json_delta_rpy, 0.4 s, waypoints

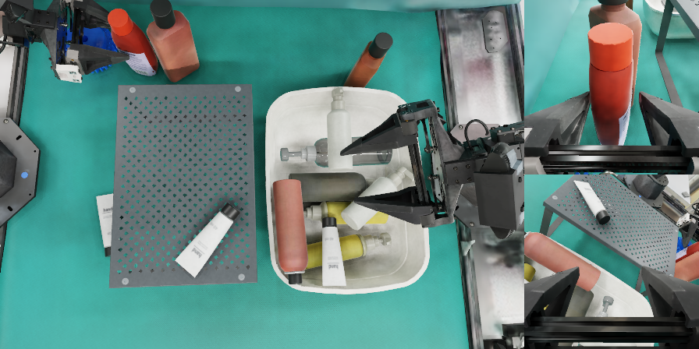R -44 -158 241, -11 90 -43, 82 32 48, 65. L 221 211 103, 2 -97 -26, -100 -2 -1, 49. Camera -127 -8 691, 18 -5 -98, 0 -100 5

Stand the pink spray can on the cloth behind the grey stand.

{"right": {"position": {"x": -30.8, "y": 11.1, "z": -18.7}, "rotation": {"roll": -11.1, "pitch": -13.8, "yaw": 8.2}}, "left": {"position": {"x": -1.4, "y": 29.5, "z": 8.7}, "rotation": {"roll": -0.2, "pitch": 0.4, "yaw": 0.4}, "grip": 0.76}}
